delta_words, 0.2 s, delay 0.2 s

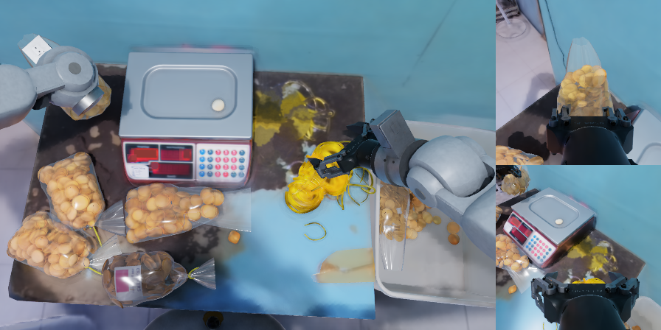R 155 787 333, -38 78 49, 76 -3 64, 101. L -387 861 502, -32 84 44, 71 -10 70, 56. Camera 992, 0 94 34, 100 0 0

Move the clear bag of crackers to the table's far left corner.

R right 0 tipaway 0 open 1 L left 14 down 51 away 12 ccw 2 close 11
